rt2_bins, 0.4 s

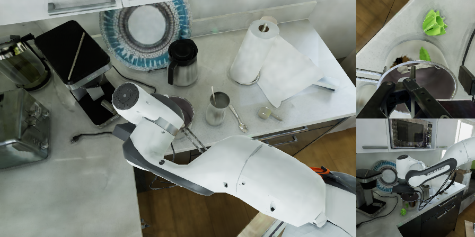R 649 37 157, 14 -23 -96, 94 34 6, 62. Camera 305 210 930, 35 -29 -89, -65 -76 -1

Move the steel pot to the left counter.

0 112 85 123 160 131 134 135
